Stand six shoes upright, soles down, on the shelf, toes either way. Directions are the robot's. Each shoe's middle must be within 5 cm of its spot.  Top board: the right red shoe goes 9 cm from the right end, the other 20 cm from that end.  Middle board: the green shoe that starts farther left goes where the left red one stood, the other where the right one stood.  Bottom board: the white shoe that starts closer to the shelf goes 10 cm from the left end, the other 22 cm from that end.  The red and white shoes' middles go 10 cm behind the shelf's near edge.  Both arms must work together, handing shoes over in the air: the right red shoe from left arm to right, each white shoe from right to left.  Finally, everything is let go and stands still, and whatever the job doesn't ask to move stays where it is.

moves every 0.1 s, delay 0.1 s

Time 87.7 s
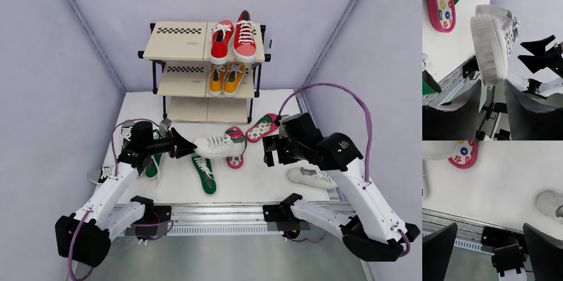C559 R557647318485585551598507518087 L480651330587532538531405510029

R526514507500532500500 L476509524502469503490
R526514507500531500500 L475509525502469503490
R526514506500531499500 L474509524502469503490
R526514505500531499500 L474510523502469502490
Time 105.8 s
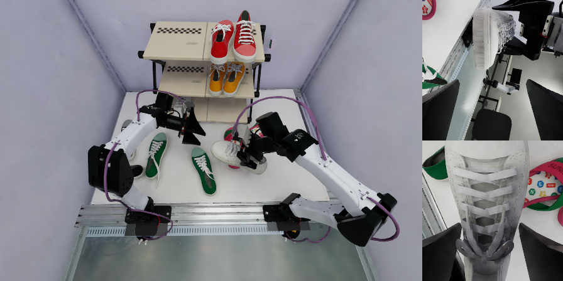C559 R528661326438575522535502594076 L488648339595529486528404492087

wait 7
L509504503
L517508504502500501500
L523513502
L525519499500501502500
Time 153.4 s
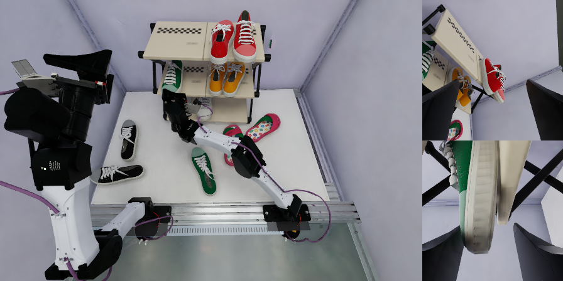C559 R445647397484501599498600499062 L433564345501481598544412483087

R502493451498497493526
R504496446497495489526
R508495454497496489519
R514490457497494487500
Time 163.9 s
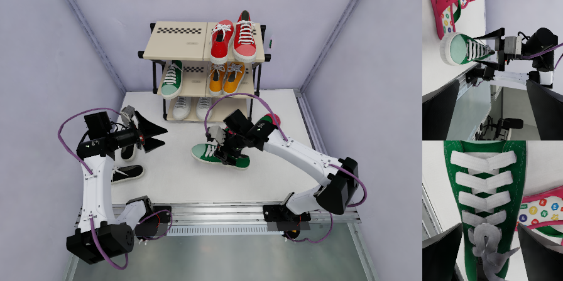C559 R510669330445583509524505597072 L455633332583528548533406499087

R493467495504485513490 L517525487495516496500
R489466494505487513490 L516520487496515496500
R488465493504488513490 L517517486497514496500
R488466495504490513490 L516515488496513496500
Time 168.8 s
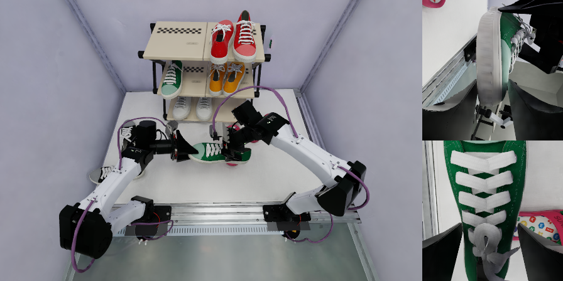C559 R509659330433574499500502600072 L482653325594530519530405503038

R501502497498500499516 L500497503
R501502497498500499516 L500497503
R502502497498500499516 L500497503
R502502497 L501495499
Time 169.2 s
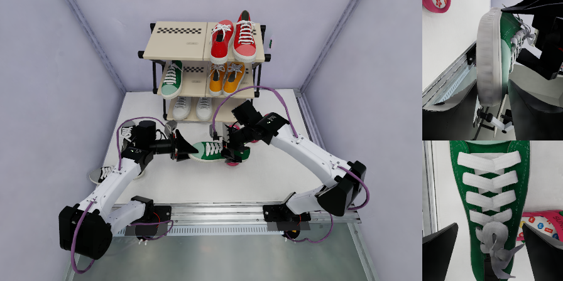C559 R509659330433574499500501600087 L482654327592532522532405503038

R502502497 L501493497501503497490
R502502497 L502493496501504497490
R502502498 L502493496501504497490
R513494492496499497500 L502493495501504497490
R524485487494498495500 L502493496501504497490
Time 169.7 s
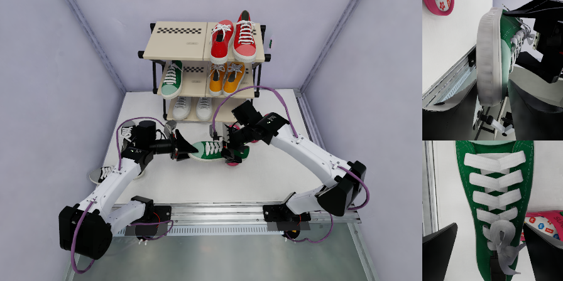C559 R509659329433575498500503600087 L481654327592532523532405504038

R522484487495498496500 L501494497501503497490
R525474491498497498500 L501495498501502498490
R526469492499497499500 L501498499
R522470494
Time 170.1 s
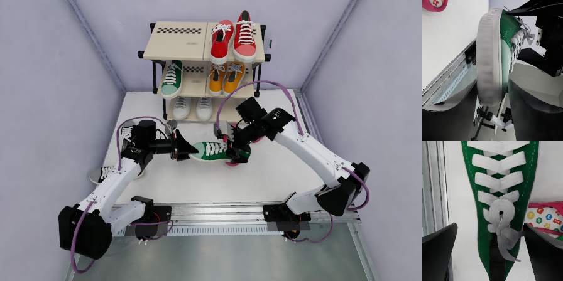C559 R514654327436577494500508600087 L482653326593530520530405502038

R520466500503499501500 L500499503500498500490
R520466503503500502500 L499499505500496500490
R517472504503501502500 L499499505499496500490
R520478507504504502500 L498498506499491500490
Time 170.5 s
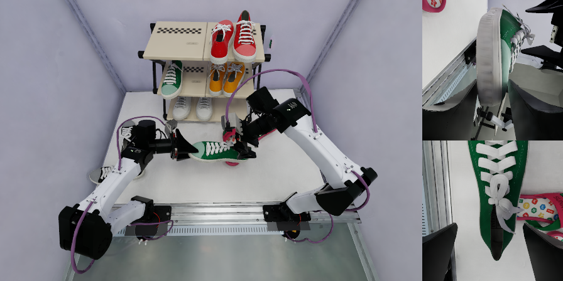C559 R521642329433575498503505600087 L482652326593529521529404502038

R523488506503506501500 L496497507499487500490
R528492508503509501500 L493495509500481501490
R532491509504511501500 L490498512499476501490
R532493506504512501500 L487502514498470501490
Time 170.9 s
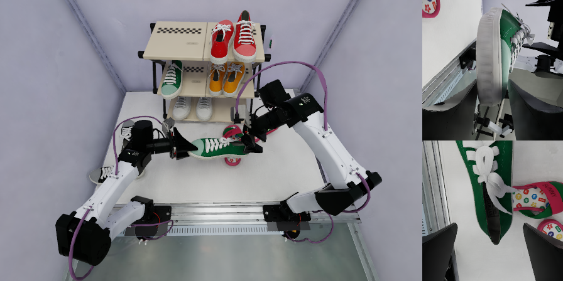C559 R528640333433574506513504599087 L481647326592526530527404501038

R531499505502512500500 L485504516497467501490
R531504505501512500500 L483502518498464501490
R530506507501513500500 L480499521500462500490
R530507508501513500500 L477500523500460500490
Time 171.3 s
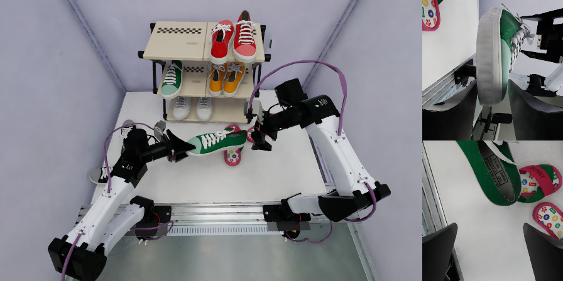C559 R537640335435574515527503596087 L479642326583523550524403504038

R528505509502513500500 L474502524499459500490
R528504511502513500500 L471502526499458499490
R527505512502514500500 L467500527500457498490
R528506512502514500500 L467497526502458498490
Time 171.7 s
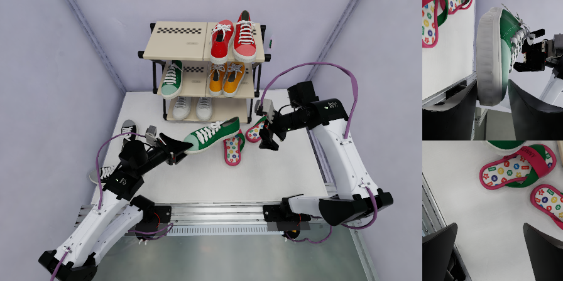C559 R546642338438574524540504591087 L477639326569520570520402508038

R528507512502514499500 L466494524503458497490
R529506512503514499500 L467491522504460496490
R529506512503514499500 L466488521505460496490
R529507512503514499500 L461483523506457494490
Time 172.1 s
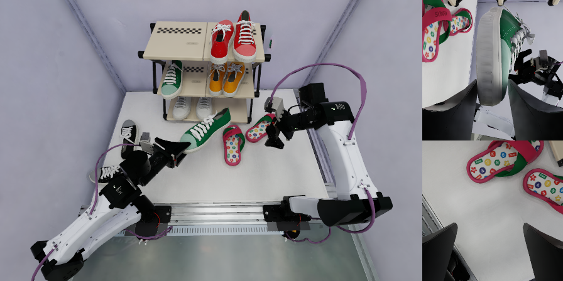C559 R555644341441574532553505585087 L475637326553518583517402511038

R528506512503514498500 L456479524507454493490
R524505510502512498500 L456474523507454491490
R520504509502510498500 L457468521508454490490
R518504507502509497500 L466469520508459490490
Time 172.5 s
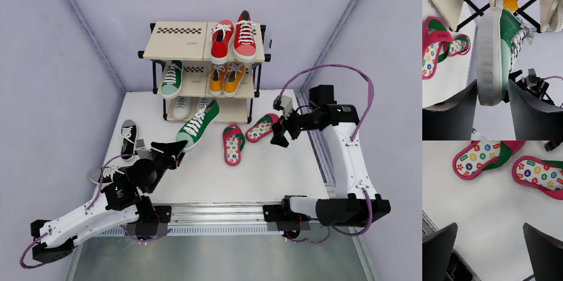C559 R561646344445574539563506578087 L472634328532514594512401511038

R516505506502508497500 L473473518507465491490
R514504504502506497500 L476479516506470493490
R513503504502505497500 L477483515505475494490
R512502503502505497500 L477486515505478495490
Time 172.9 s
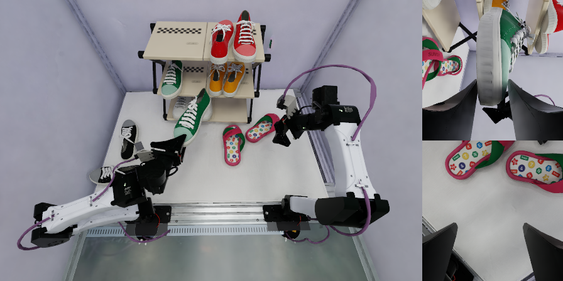C559 R564647345447574541566506575087 L472630330517511598507401510038

R511502503502505497500 L479489515505480496490
R511503503502505497500 L481491515504481497490
R511503503502505497500 L482491515504481497490
R510502502502504497500 L480492513503482498490
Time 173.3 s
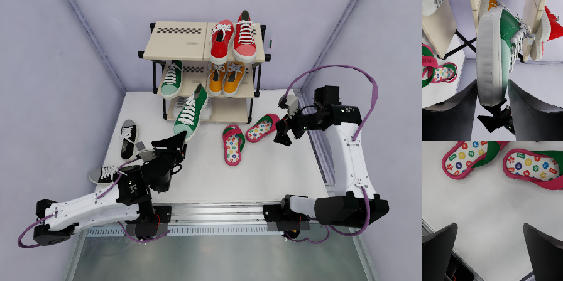C559 R566648345448574543569506572087 L473629333510509599505401509038

R508501502502503497500 L479492510503484498490
R507501501502502497500 L477492507503485498490
R506501501502502497500 L476491506503485497490
R506501501502502497500 L476492506503485497490
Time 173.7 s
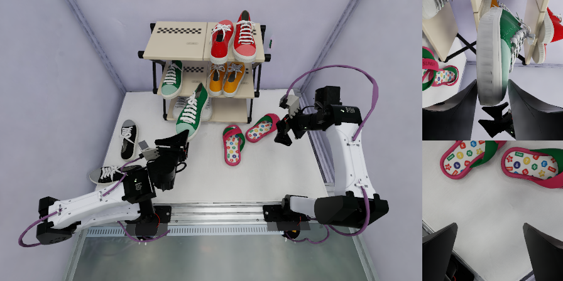C559 R567648346449574543569506572087 L474630334509510599506401509038

R505500501502502497500 L476492506503485498490
R504500501 L477494506503486499490
R503500501 L480496505503488500490
L484497503502491500490
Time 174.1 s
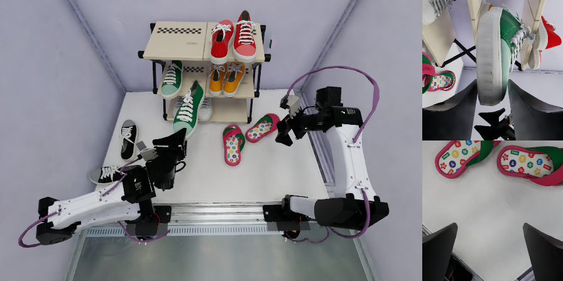C559 R568648346452575545571503571087 L471628335502508600502400508038

L489499502501493501490
L492502501500496502490
L496503500500498502490
L499503500
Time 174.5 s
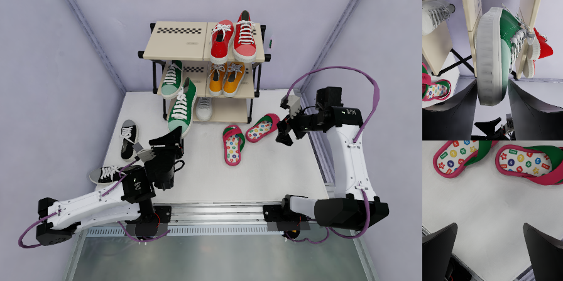C559 R568648346452575546571502570087 L468627336496506600501400506038

L501504500
L502504500
L502504500
L502504500
L502504500
L502504500
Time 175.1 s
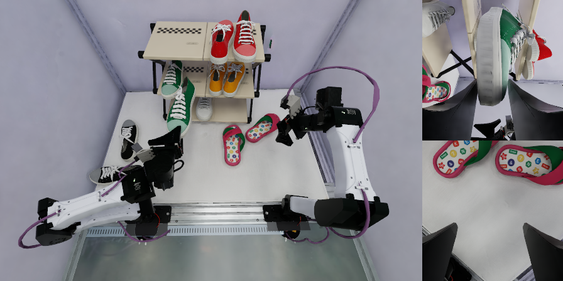C559 R568648346452575546571502570087 L467627336495506600501400506038

L502504500
L502504500
L502503499
L502502499
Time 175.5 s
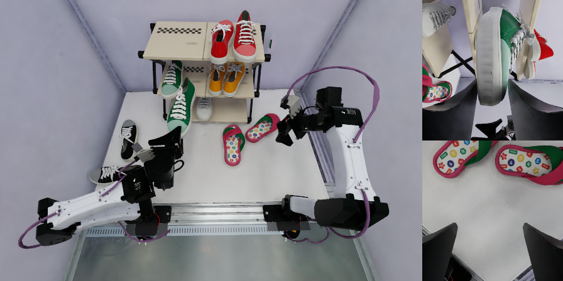C559 R568648346452575546571502570087 L467627336496506600502400506038

hold
hold
L511498508502500496490
L520495517503499492490
L528499528503499493490
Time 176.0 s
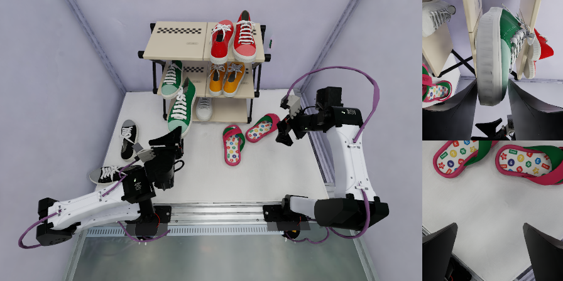C559 R568648346452575546571502570087 L468627337495505600499400505038

L531504536502498496490
L527501530502500497490
L520494532502501496490
L513485535504501494490
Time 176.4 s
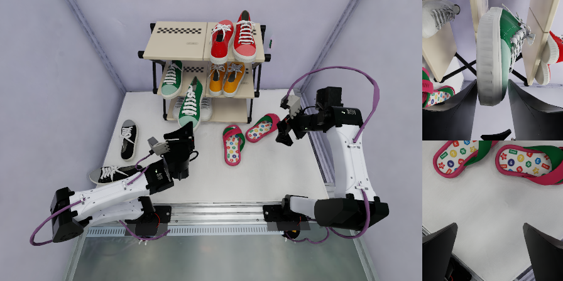C559 R568648346452575546571502570087 L477635347493508599504400508038

L509481533504501493490
L508482536504501494490
L509483537504502494490
L508481533505502494490
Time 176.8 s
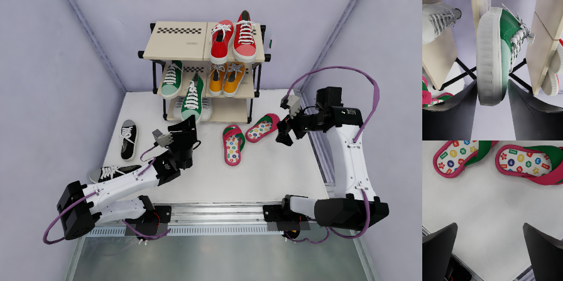C559 R568648346452575546571502570087 L478637358491509599503400509038

L508482536505502494490
L508481538506502494490
L508477534506502494490
L508477538507502493490
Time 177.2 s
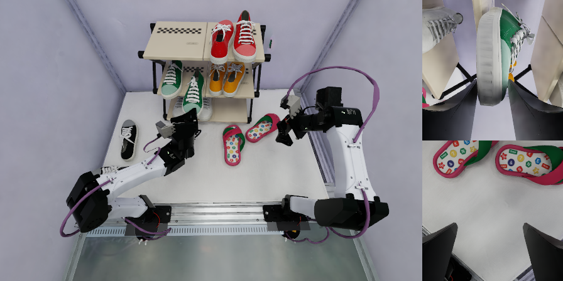C559 R568648346452575546571502570087 L478639368490510599504401511038

L508477539507502493490
L508476535508502493490
L506482537507501494490
L505488537507501495490
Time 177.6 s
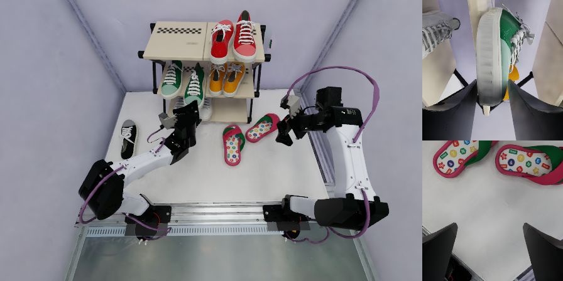C559 R568648346452575546571502570087 L478641379489510599503401510038

L505488532506501496490
L504492529505500496490
L503497524504500498490
L503503522503500499490
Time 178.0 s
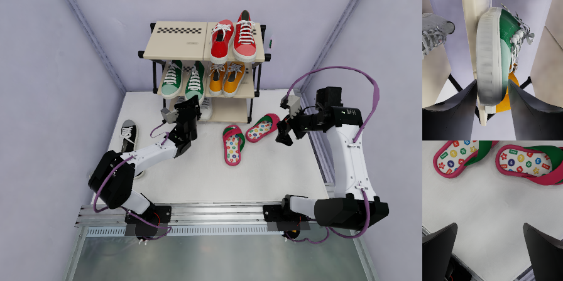C559 R568648346452575546571503570087 L479641388488507599500400507038

L502510516501501500490
L502509510
L501509507
L501509506498501501526
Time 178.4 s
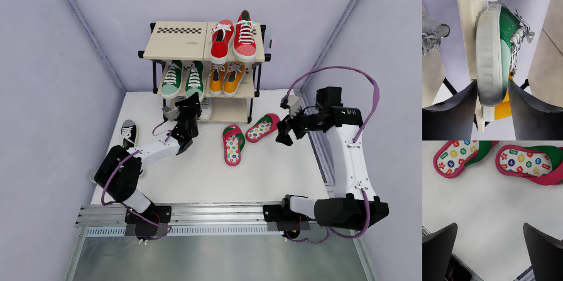C559 R568648346452575546571503570087 L479641391488504599499400504038

L501509505498501501526
L501509505498501501525
L502511504497501502500
L503512503496501502500
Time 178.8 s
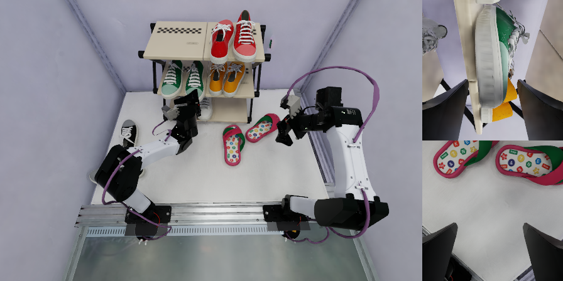C559 R568648346452575546571503570087 L479641391488503599498400503063

L503509502497501502500
L502505501497501501500
L499502490498499501500
L496500479
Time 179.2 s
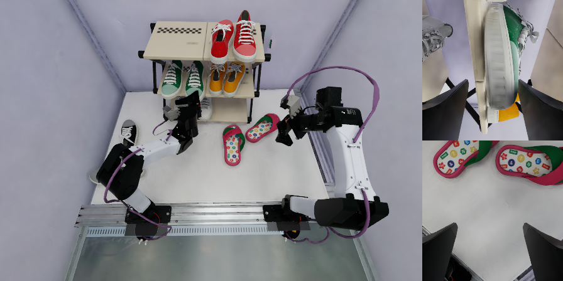C559 R568648346452575546571503570087 L479644392489506599500400506063

L495498468
L493498460
L494496455500498500524
L493495455500497500524
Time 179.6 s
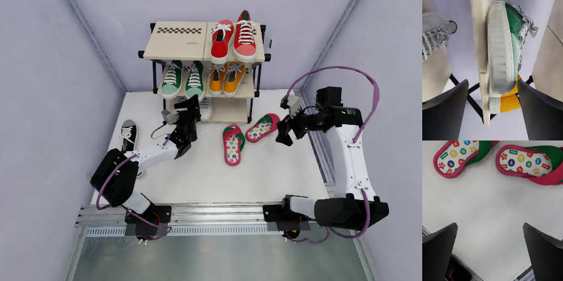C559 R568648346452575546571503570087 L479643385490507599500400507067

L492498466499497500517
L491499470499496500500
L492500474499496501500
L492504472499497502500
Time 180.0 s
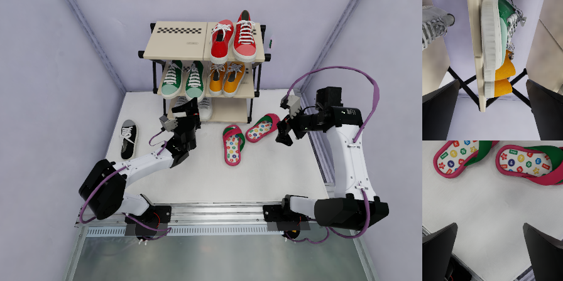C559 R568648346452575546571503570087 L479641375490506599499400506087

L494503473
L492502480
L492502483499497501500
L493504485
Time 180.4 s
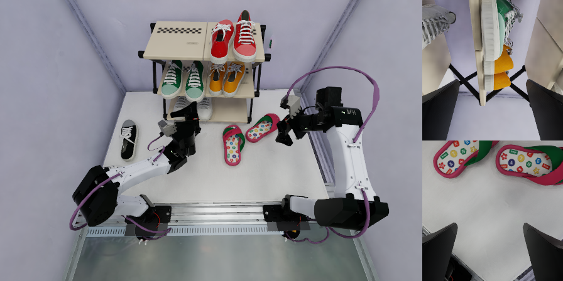C559 R568648346452575546571503570087 L478639370490505599499400505087

L494505484
L494504484
L494504484499498501500
L494505484
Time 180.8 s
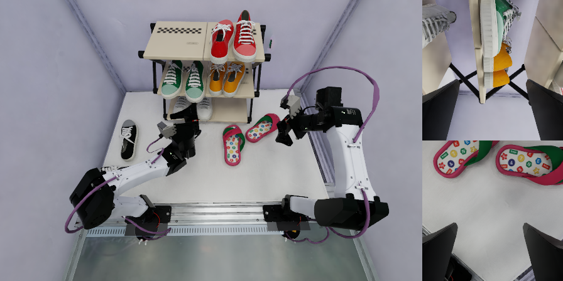C559 R568648346452575545571503570087 L479639367490506599499400506087

L494505487
L494506490
L494506493
L494507493
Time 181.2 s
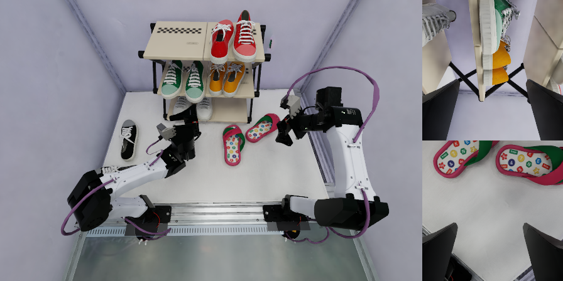C559 R568648346452575545571503570087 L478639365490505599499400505087

L495506493
L495505494
L497502497
L498501499
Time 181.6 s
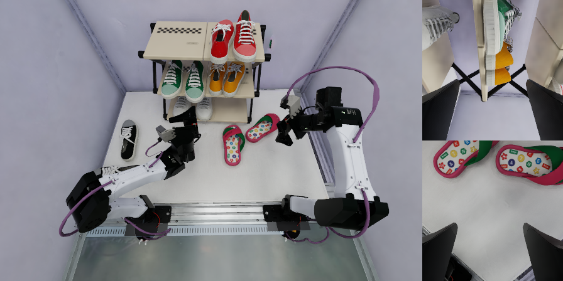C559 R568648346452575545571503570087 L477640364489506599500400506087

hold
hold
hold
hold
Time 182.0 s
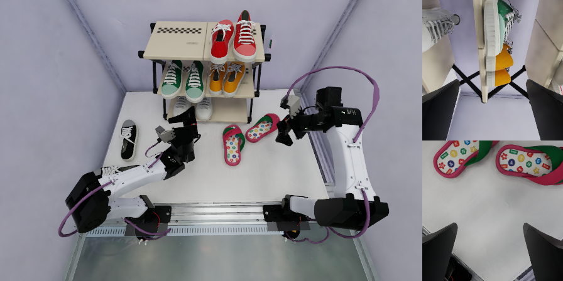C559 R568648346452575545571503570087 L477640364488506599500400506087

hold
hold
hold
hold
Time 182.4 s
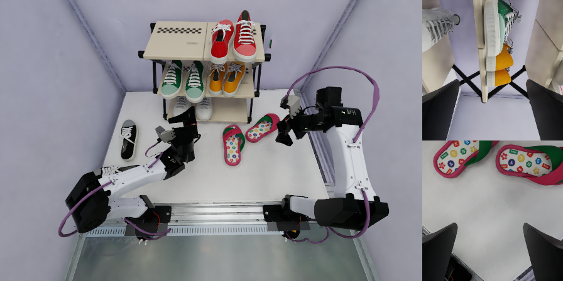C559 R568648346452575545571503570087 L477640364488506599500400506087

hold
hold
hold
hold
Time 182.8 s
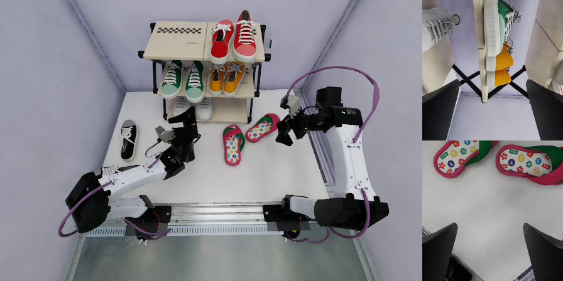C559 R568648346452575545571503570087 L477640364488506599500400506087

hold
hold
hold
hold
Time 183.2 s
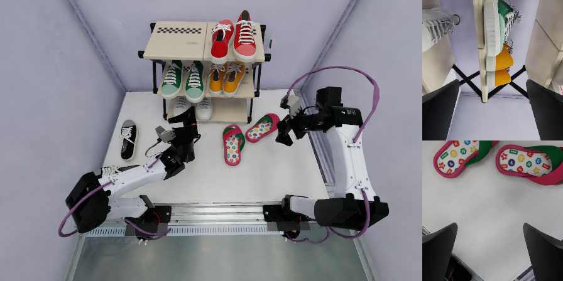C559 R568648346452575545571503570087 L477640364488506599500400506087

done
